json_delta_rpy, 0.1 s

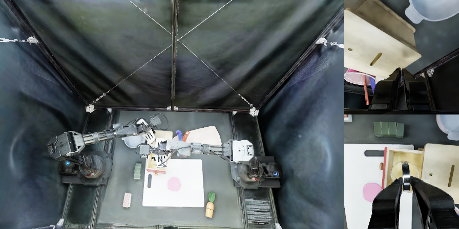R 34 85 188, -3 35 -94, 100 5 -1, 12. L 199 110 144, 30 -42 -86, 83 56 1, 0. Camera -213 6 1221, 45 0 -89, 2 -100 1

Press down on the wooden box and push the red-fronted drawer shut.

{"right": {"position": {"x": -1.3, "y": 0.3, "z": -11.2}, "rotation": {"roll": 0.3, "pitch": -0.1, "yaw": 0.1}, "grip": 0.07}}
